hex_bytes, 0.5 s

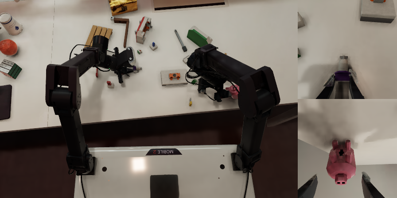R 331 831 336, 72 69 -11, 16 0 99, 61. L -82 883 453, 72 69 13, 17 1 -99, 21. Camera 902, 0 95 33, 100 1 0

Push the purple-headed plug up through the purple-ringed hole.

A7C8B3608837B177750C0800800800800800800FFF
